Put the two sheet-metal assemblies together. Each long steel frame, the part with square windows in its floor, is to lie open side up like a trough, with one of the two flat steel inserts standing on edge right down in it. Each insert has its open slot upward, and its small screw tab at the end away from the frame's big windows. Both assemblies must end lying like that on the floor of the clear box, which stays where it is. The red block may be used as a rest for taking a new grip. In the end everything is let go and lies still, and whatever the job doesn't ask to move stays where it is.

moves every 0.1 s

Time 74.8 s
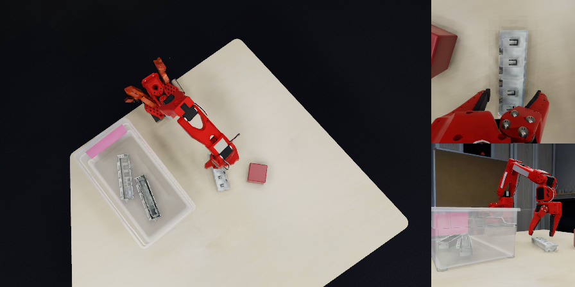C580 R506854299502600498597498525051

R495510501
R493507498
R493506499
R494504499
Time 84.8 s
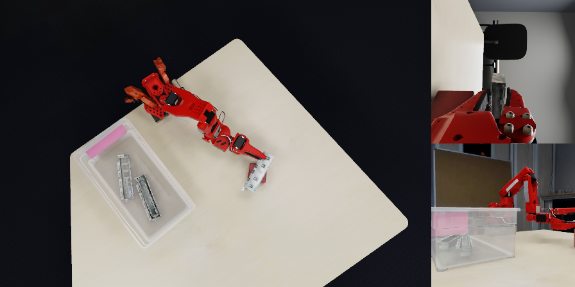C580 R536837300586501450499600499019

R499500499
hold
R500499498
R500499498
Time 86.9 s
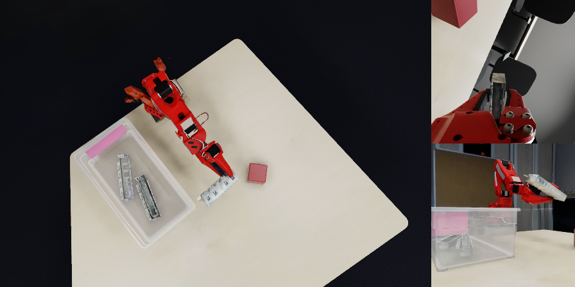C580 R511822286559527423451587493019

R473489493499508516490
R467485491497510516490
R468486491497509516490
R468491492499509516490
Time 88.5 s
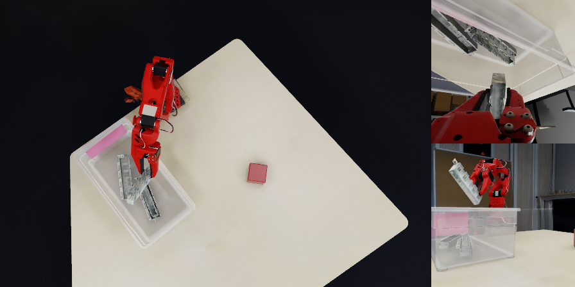C580 R459823288486575436404506528019

R481514507515494510490
R482515507516493509490
R482515508516492507490
R482515509516491506490
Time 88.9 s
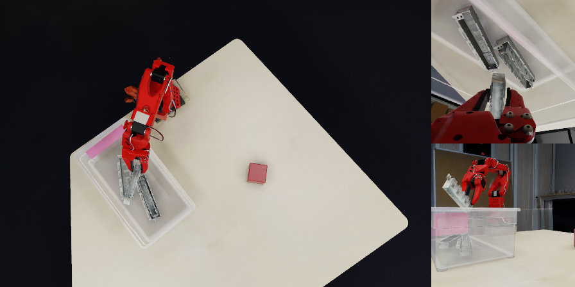C580 R451830292482586453402488517019

R483515510516490505490
R483515510516490503490
R483515511516490502490
R484514512515489500490
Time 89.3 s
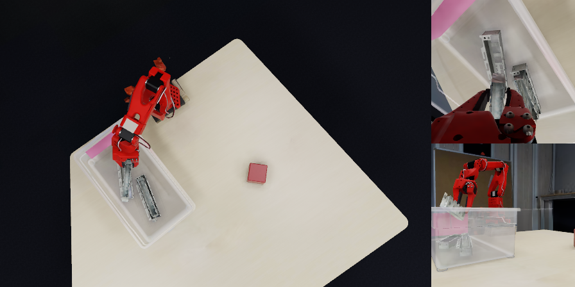C580 R444836296483594470402482498019

R486513511513490499490
R490510508509493499490
R494510505506496499490
R496510503504497499490
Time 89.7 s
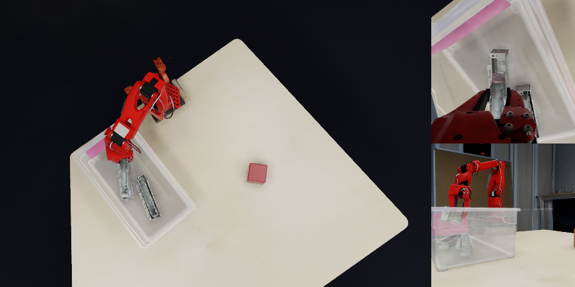C580 R441840300488597481402485488019

R497510502503497499490
R497508500
R498508501502498500490
R498509502502497499490
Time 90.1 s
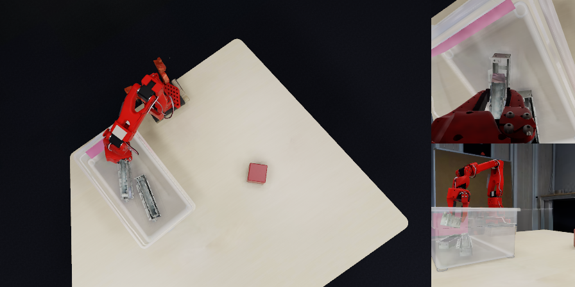C580 R440842300488598483402485485019

R498509502502498499490
R499507501
R499504501
R500503501
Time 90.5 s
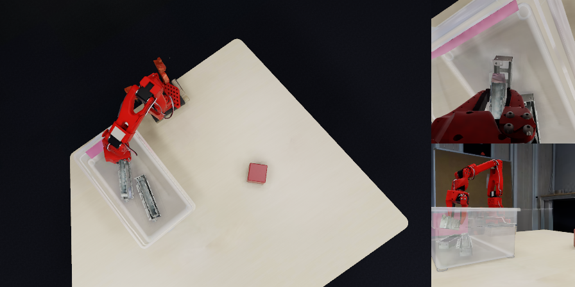C580 R439844300488598483402485485019

R500503500
R501503501
R501502501
hold
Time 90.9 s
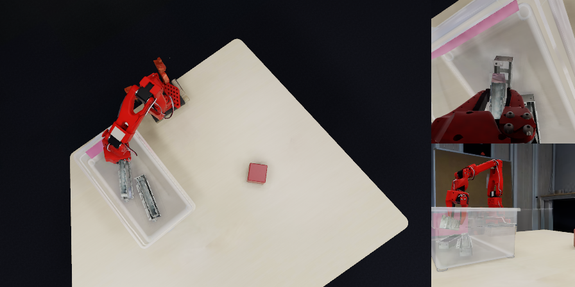C580 R439844300488598483402485484019

R501502500
hold
hold
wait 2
R502505500501499499490
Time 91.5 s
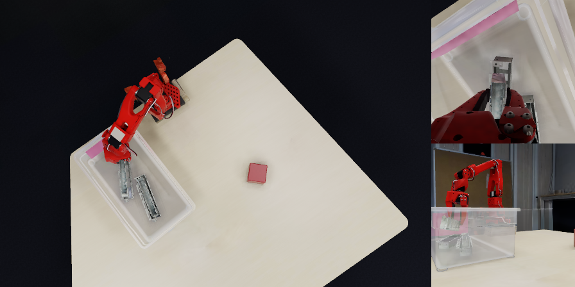C580 R439845300488598484402486484019

R504509499
R502510501
R500508502
R499505503503499498490
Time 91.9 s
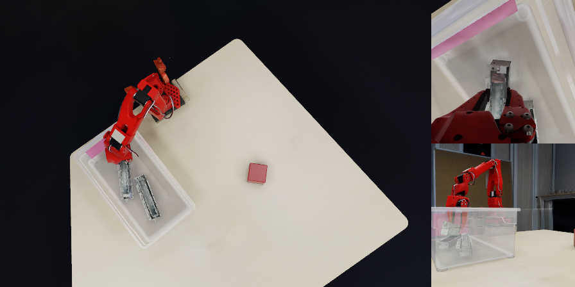C580 R440848301489598485402487483019

R498503504505499496490
R498504502508500494490
R497504499509500493490
R498505497505500496490
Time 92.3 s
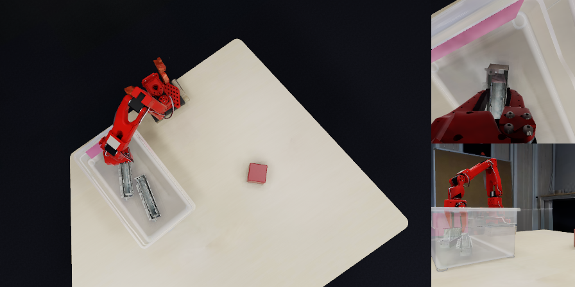C580 R440851302498600496402497480019

R499505495
R499503496
R498500497
R499500497
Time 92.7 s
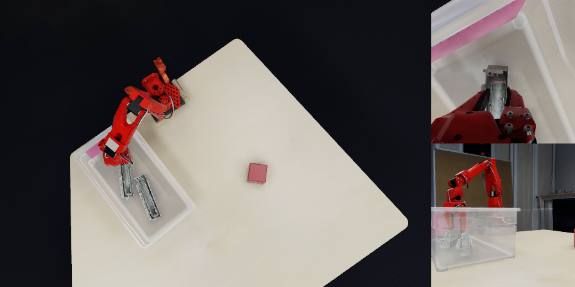C580 R440852302499600497402498480019

R499499497
R499499498
R499499497
R499500498
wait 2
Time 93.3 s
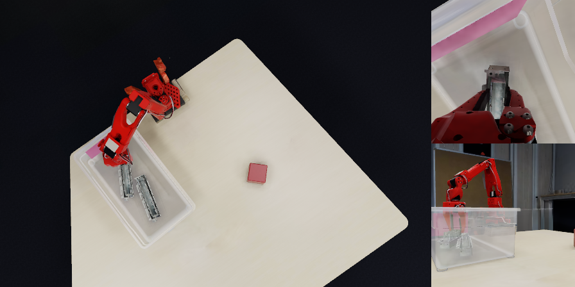C580 R440852302499600497402498480019

hold
R500500499500500500514
R500499499500500500510
R500500500500500500507
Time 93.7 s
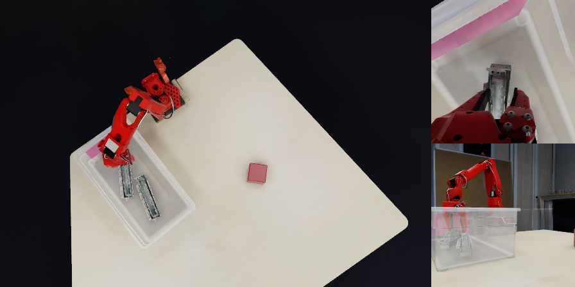C580 R439852301498600496402497480027

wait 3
R498499502
R496498502501500499500
R497478501
R498459501500501500500
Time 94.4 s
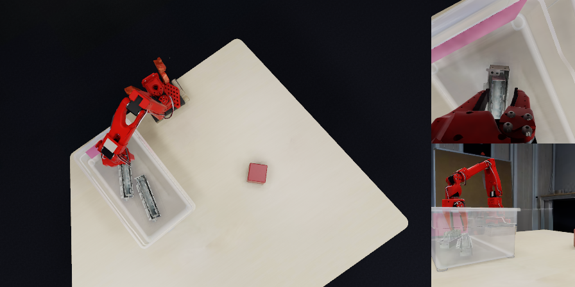C580 R440847302501600500402501481028

R512453491496495503500
R526455484494489504500
R533466485494486503500
R531476489494487502500
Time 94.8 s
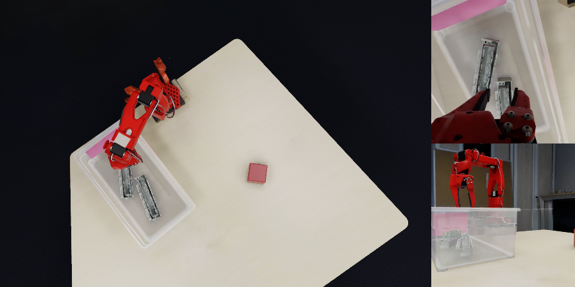C580 R449832297498600493406495467028

R530481492496488501500
R532485494495488501500
R534489497494488500500
R533492499495488500500
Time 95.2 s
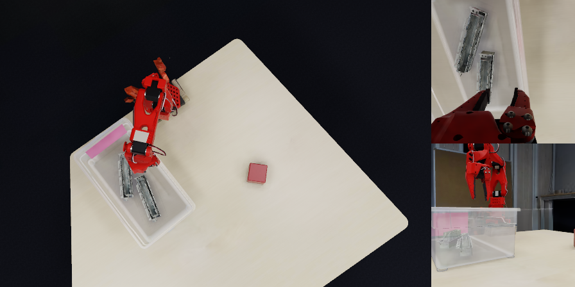C580 R462826293498599483413490452028

R519498502499493499500
R526488505495494499500
R541477507490492496500
R529483505493492497500
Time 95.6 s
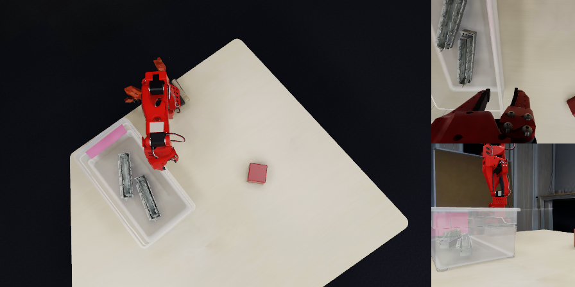C580 R474821295503597476418488444028

R509495503498497499500
hold
hold
hold
hold
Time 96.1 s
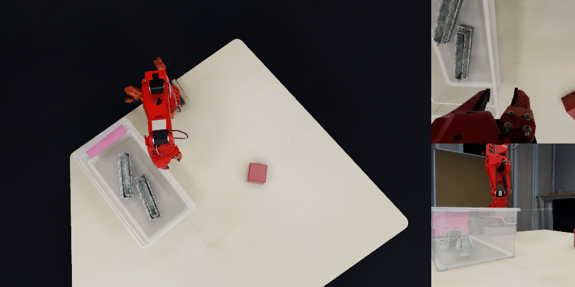C580 R475820295503597475419488443028

hold
hold
hold
hold
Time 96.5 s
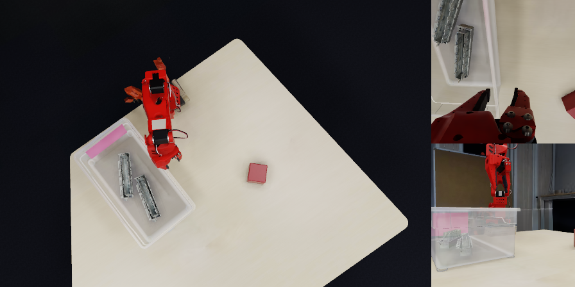C580 R475820295503597475418488443028

hold
hold
hold
hold
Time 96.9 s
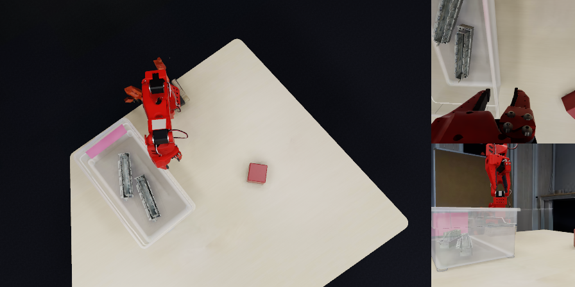C580 R475820295503597475418488443028

hold
hold
hold
hold
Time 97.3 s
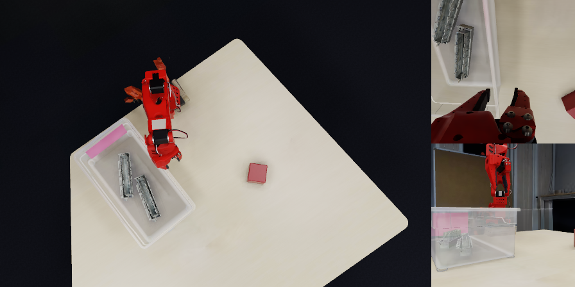C580 R475820295503597475418488443028

done
